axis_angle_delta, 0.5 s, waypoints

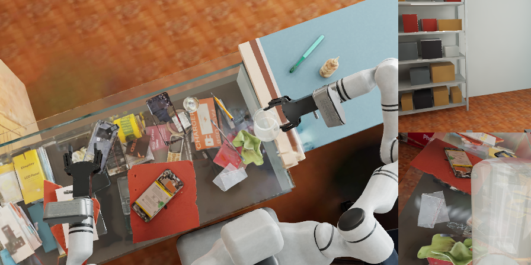R 340 -194 103, 8 76 -65, 94 16 30, 60. L 429 328 158, 94 -24 -26, -25 -97 -2, 62. Camera 157 100 1252, 19 -7 -98, -35 -94 0

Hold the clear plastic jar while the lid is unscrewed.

right position: -0.1 -4.7 1.3; rotation: -0.62 -0.54 0.57 33.0; gripper: 3.8
